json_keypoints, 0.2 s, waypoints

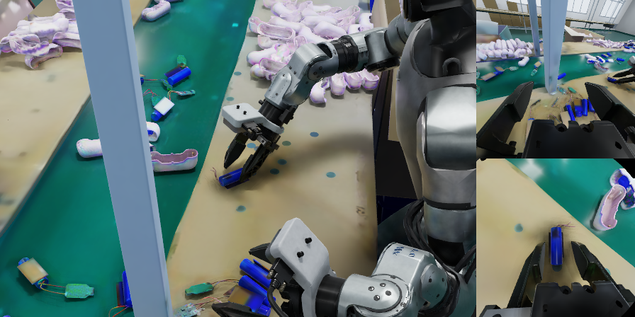R 296 -92 20, 47 46 -76, 69 -72 -1, 41. L 218 289 168, 90 -33 -27, -32 -94 9, 82. Camera 127 783 721, 15 -78 -60, -98 -19 0
{"right": {"points": [240.3, -147.4, 110.9, 275.4, -70.5, 20.4, 317.2, -114.4, 19.6]}, "left": {"points": [109.2, 328.5, 199.6, 201.3, 240.6, 172.1, 234.1, 336.5, 163.3]}}

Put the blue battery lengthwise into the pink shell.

{"right": {"points": [242.4, -142.9, 106.4, 276.2, -65.1, 16.1, 319.6, -109.7, 15.3]}, "left": {"points": [109.1, 328.6, 199.6, 201.3, 240.7, 172.0, 234.0, 336.7, 163.3]}}
